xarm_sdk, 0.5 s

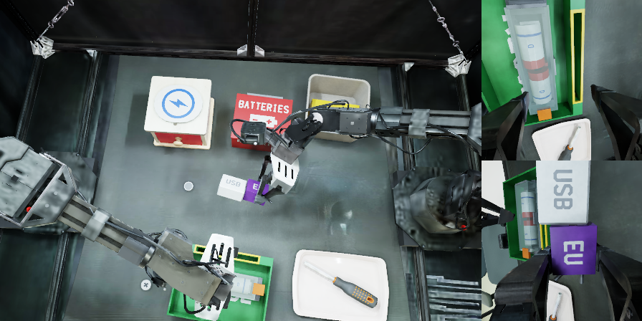R -2 -32 138, -50 48 -72, 79 -11 -61, 42. L -173 40 116, 13 -5 -99, 98 -16 14, 66. Camera -182 12 923, 30 0 -95, 4 -100 1
right.set_servo_cartesian([-2.0, -31.8, 137.6, -139.9, -18.9, 66.9])
right.set_gripper_position(493)
left.set_servo_cartesian([-173.5, 40.4, 115.8, 172.2, 1.5, 80.6])
left.set_gripper_position(778)

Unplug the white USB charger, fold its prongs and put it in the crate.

right.set_servo_cartesian([-4.1, -26.8, 150.1, -139.2, -20.4, 67.1])
right.set_gripper_position(346)
left.set_servo_cartesian([-128.1, 41.3, 160.2, 153.6, -2.4, 78.1])
left.set_gripper_position(769)
